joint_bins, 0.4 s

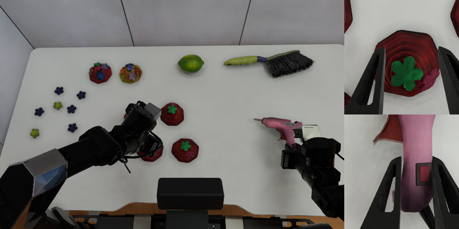R joints 9 70 -19 -9 -4 5, 246 -303 57, 71 2 -71, 4 -100 1, 23. L joints -43 95 -60 22 7 -8, 267 107 82, 43 -27 -86, -55 -84 -1, 42. Camera -13 -1 846, 42 6 -91, 2 -100 -5

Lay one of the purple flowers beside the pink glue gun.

128 128 128 128 128 128 0 165 110 148 122 119 142 113
